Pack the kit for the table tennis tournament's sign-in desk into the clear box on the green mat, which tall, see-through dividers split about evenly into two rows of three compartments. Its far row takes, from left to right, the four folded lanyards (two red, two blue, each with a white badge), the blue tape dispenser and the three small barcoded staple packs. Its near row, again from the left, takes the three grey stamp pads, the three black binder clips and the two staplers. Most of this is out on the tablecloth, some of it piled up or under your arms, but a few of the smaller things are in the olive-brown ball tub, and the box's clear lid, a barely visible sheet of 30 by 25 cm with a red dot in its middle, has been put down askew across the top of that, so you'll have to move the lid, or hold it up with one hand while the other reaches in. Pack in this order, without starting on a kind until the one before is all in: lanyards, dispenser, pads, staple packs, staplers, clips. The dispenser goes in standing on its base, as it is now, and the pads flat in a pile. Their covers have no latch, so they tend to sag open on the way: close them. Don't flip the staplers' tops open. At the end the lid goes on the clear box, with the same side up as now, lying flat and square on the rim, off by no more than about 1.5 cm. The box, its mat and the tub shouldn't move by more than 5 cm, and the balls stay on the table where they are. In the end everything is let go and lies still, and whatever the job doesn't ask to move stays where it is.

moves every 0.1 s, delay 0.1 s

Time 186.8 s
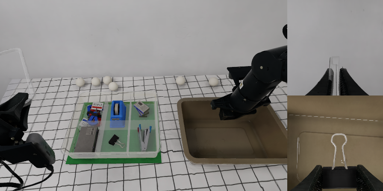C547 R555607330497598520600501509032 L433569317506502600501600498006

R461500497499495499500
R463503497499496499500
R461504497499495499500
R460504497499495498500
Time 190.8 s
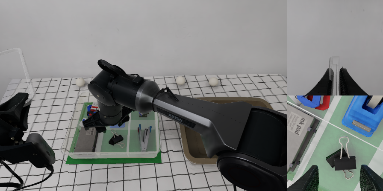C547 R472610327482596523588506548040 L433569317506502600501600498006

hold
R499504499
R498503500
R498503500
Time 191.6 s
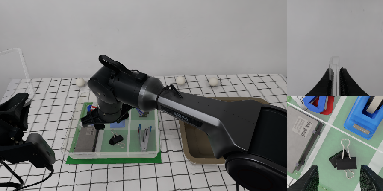C547 R471610327481595524588505548040 L433569317506502600501600498006

hold
hold
R507494498500501499510
R514487495499502499510
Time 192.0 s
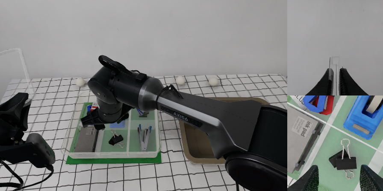C547 R471610327481595524588505548044 L433569317506502600501600498006

R528487491498505499506
R538487488498506500500
R539490488499507500500
R539492491499508501500
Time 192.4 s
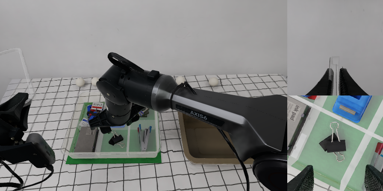C547 R481607322484596522590505544050 L433569317506502600501600498006

R540494491499508501500
R540495491499507501500
R541496491499507501500
R541496491500508501500
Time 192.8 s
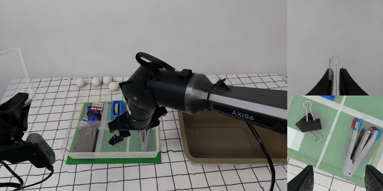C547 R494607318486597522593505536050 L433569317506502600501600498006

R540497491500508501500
R541497490500508501500
R542497490499508500500
R540497490499507500500
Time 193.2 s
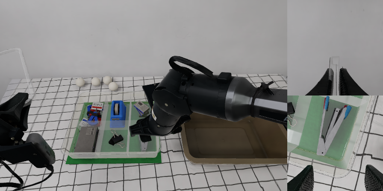C547 R508606314489597522596505528050 L433569317506502600501600498006

R541498490499508500500
R542498489500508500500
R541498489500508500500
R541498489499507500500
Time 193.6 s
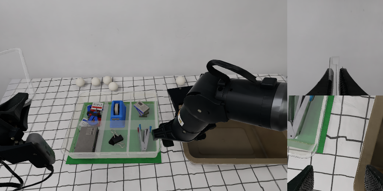C547 R521606309491597521598504521050 L433569317506502600501600498006

R542498489499507500500
R540499489499507501500
R540499488499507501500
R540499487499507500500
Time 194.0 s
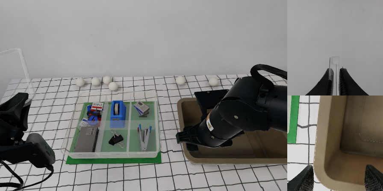C547 R535606306493597521599504512050 L433569317506502600501600498006

R539499487499507500500
R540500486499507500500
R542500485498507500500
R541501484498506499500
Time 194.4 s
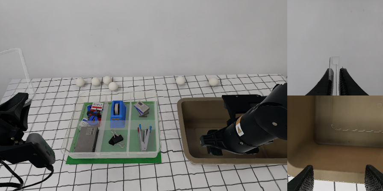C547 R548605302495597523600504503050 L433569317506502600501600498006

R541501483498506499500
R541501482498506499500
R540501483497506499500
R540501483497506499500
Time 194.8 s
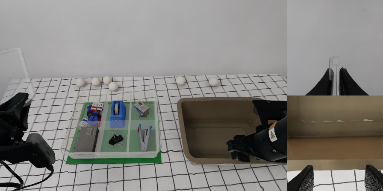C547 R562605298498597522600503495050 L433569317506502600501600498006

R541501482497506499500
R539500482498506500500
R539501482498506500500
R539501482498506500500
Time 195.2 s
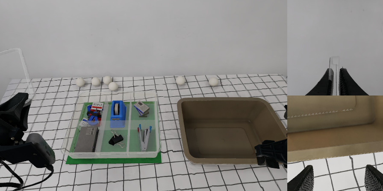C547 R576605293501598521599502486050 L433569317506502600501600498006

R537502483498505500500
R536504483498505500500
R536507484498505500500
R534508485499505500500
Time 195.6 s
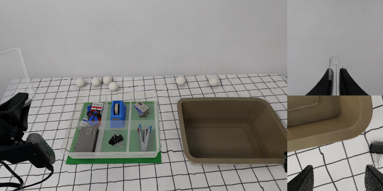C547 R590606288504598520597501478050 L433569317506502600501600498006

R532514487499504500500
R529518490500504500500
R524519493501504500500
R520517495501503501500
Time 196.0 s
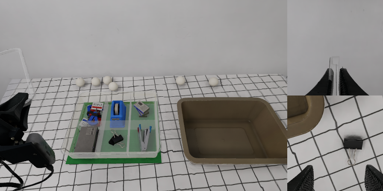C547 R600611284507598519596499472050 L433569317506502600501600498006

R513516497501503501500
R507515499
R503514500500502501500
R502512500
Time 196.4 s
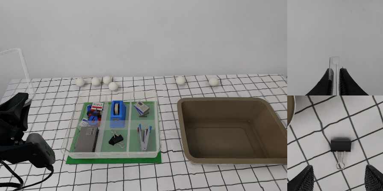C547 R604615283507598520595499469050 L433569317506502600501600498006

R502511500500502501500
R502510500
R501510500500502501500
R501510500
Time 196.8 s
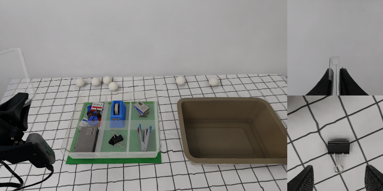C547 R605618283508598519595499468050 L433569317506502600501600498006

R500508500
R500505500
R499502500
hold
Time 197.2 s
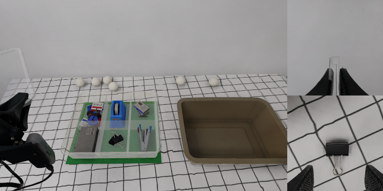C547 R605620283508598519595498468050 L433569317506502600501600498006

R499502500
R499502500
hold
hold
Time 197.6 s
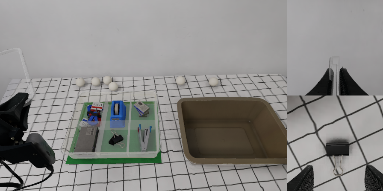C547 R605620283507598519594499467050 L433569317506502600501600498006

hold
hold
R502508505
R504515511
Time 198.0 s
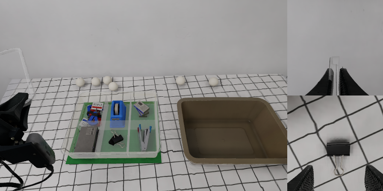C547 R605621283507598519594500467050 L433569317506502600501600498006

R505523513501499500500
R504527512
R502527508
R502524505
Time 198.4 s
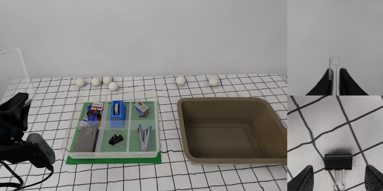C547 R606630286505598518594501467050 L433569317506502600501600498006

R501518503
R500513503
R500507502501498499494
R500503502500498499494
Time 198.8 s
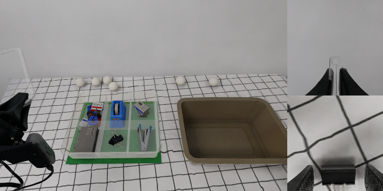C547 R607635286506598519594501467048 L433569317506502600501600498006

R499501501500499499488
R499500501500499500488
R499500501500499500488
R499500500500499500488
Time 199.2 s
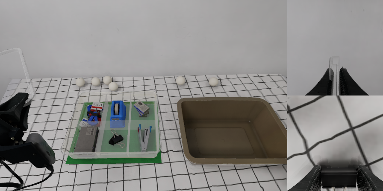C547 R607636287506598519595501468033 L433569317506502600501600498006

R499500500500499500488
R499500500500500500494
R499500500500500500494
R499492500500499500494
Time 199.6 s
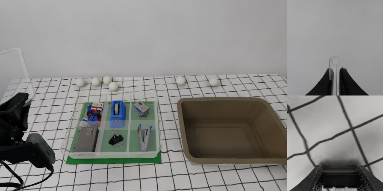C547 R607636287506598519595501468032 L433569317506502600501600498006

R499484500500500500504
R497468500499496500500
R496455501499492500500
R487447503498488500500
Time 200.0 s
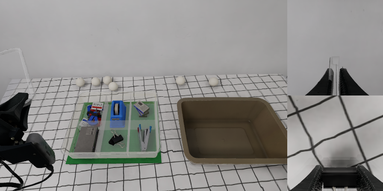C547 R606628287505598519596500472032 L433569317506502600501600498006

R479445504498486500500
R483463502498491500500
R491480500499497500500
R498492499
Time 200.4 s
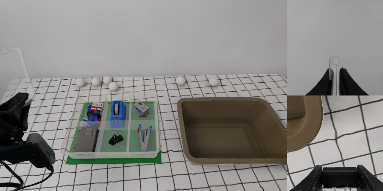C547 R600616288502598517599501485032 L433569317506502600501600498006

R501495500
R502495501
R502495501
R502495501
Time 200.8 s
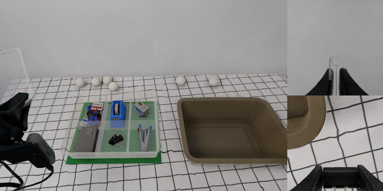C547 R600615288502598517599501484032 L433569317506502600501600498006

R501497501
hold
hold
hold
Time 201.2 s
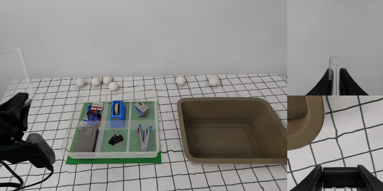C547 R600614288503598518599500484032 L433569317506502600501600498006

R493489502500496500500
R485478504499493500500
R473477507499490500500
R464483508498490500500
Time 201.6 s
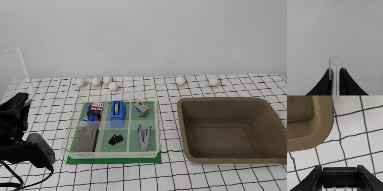C547 R596609290502598518600500491032 L433569317506502600501600498006

R463489508498491501500
R463492510499492500500
R461494511499491500500
R461496511499491500500
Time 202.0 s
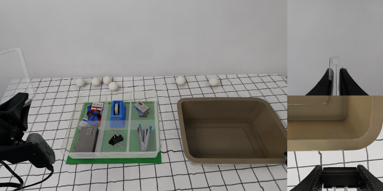C547 R583605293500599517600500503032 L433569317506502600501600498006

R461499511499491500500
R460501511498491500500
R460502512498491500500
R460502513499491500500
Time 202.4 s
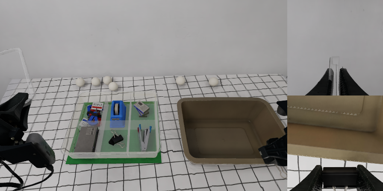C547 R570604297498599516599500515032 L433569317506502600501600498006

R459504513499491500500
R459502515500491501500
R459502515500490501500
R458502515500490501500
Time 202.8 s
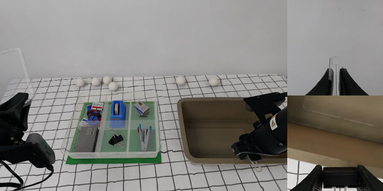C547 R557604301496599514597500526032 L433569317506502600501600498006

R458502515500490500500
R458502515500490500500
R457502515500490500500
R459502514501490501500
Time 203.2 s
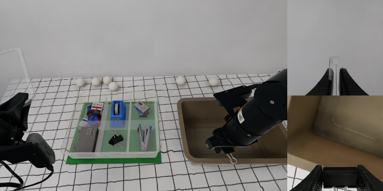C547 R543604305494599513593500537032 L433569317506502600501600498006

R458502514501490501500
R457502514501489500500
R457502514500489500500
R458502513500489500500
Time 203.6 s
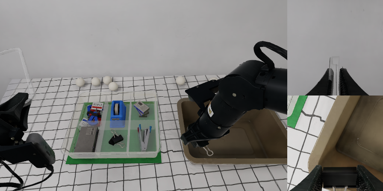C547 R529604310492599514588501547032 L433569317506502600501600498006

R459503512500489500500
R460503511499489500500
R459503510499488499500
R458503510499488499500
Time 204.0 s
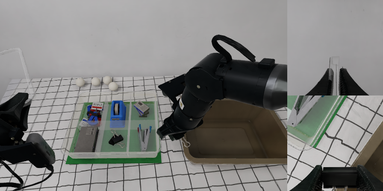C547 R515604315490599514582500557032 L433569317506502600501600498006

R459504509499488500500
R459504509499489500500
R458503509500488500500
R459503508500489500500
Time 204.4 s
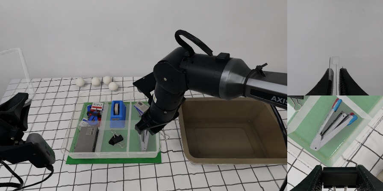C547 R502604320488598513575500566032 L433569317506502600501600498006

R458504508501488502500
R458506509501488503500
R459507509502488503500
R458510509503488503500
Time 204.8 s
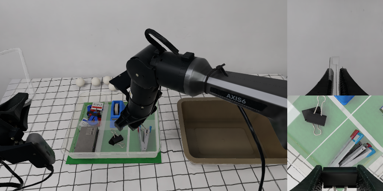C547 R488604324484598515566500575032 L433569317506502600501600498006

R458514509503488503500
R460515508503488504500
R466525507501488502500
R470533506500488500500
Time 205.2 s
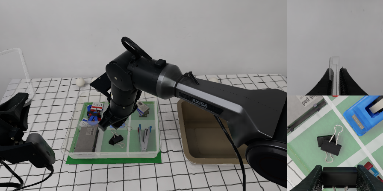C547 R476609327479597515557499582032 L433569317506502600501600498006

R476534505499489498500
R485538502498493497500
R492539499496496496500
R496534498496498497500
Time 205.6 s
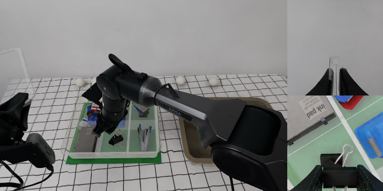C547 R471620329482598512550499586032 L433569317506502600501600498006

R496527499498498498500
R497516499499498499514
R496508500500499501508
R496496499
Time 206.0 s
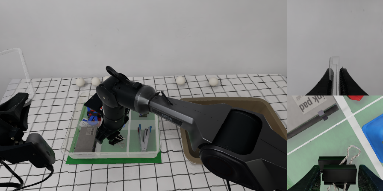C547 R471627328484598510550500587042 L433569317506502600501600498006

R496487499501499503500
R497472499502499505500
R497459498503499506500
R498451498505499507500
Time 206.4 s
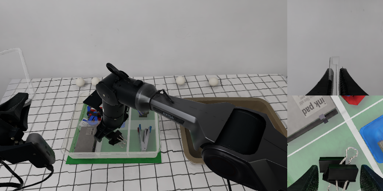C547 R470620329481597512550499587040 L433569317506502600501600498006

R499450497506499508500
R499466497504499506500
R499484497501499503500
R499498498
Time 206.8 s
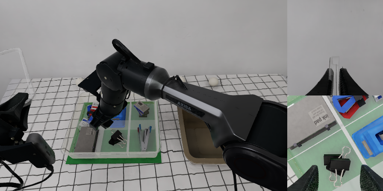C547 R470606328474595517550498587040 L433569317506502600501600498006

R499503498
R499503498
R499503498
R499503499
R499503499
R499502499
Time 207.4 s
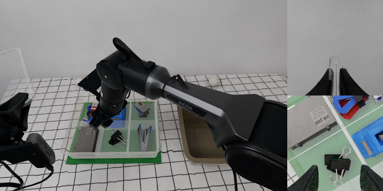C547 R470607328474595517550498587040 L433569317506502600501600498006

hold
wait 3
R504493503501501502494
R508487505502502503494
R521485511502505502488 L509497504500503499495
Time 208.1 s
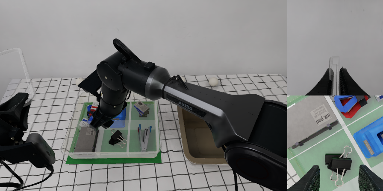C547 R471607327474595516549499587035 L433569317506502600501600498006

R532483518501507501488 L518495508500506497495
R533486520501508500488 L519493510500507497495
R536490521501508500488 L526494513499509496495
R537492520501508501488 L534495515499511495495
